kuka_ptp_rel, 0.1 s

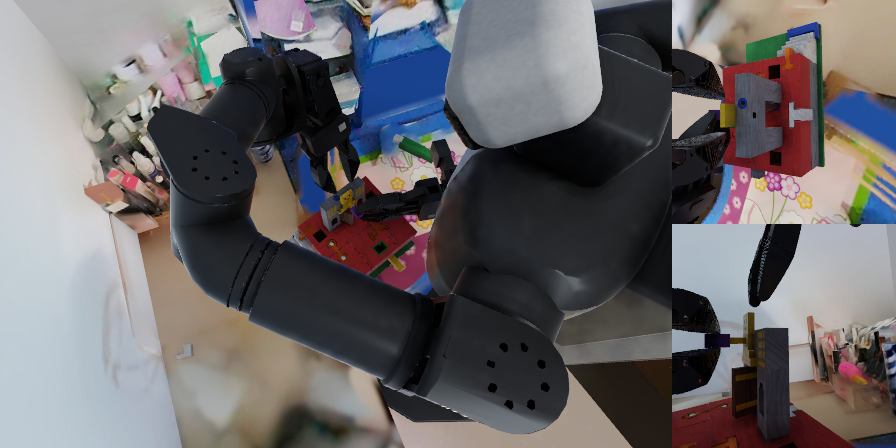R joints 34 -42 45 -124 -99 -16 22, 229 0 188, 76 65 -5, -11 5 -99, 14. L joints -102 9 -118 -84 -160 42 77, 286 -15 235, -36 14 -92, -35 -94 0, 34. Camera 111 304 1000, 17 -30 -94, -86 -51 0

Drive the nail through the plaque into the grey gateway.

R: GRIP(0.0)
L: PTP_REL {A1 -1.05, A2 -0.55, A3 -0.83, A4 0.61, A5 1.14, A6 0.89, A7 -0.43}
L: GRIP(33.8)
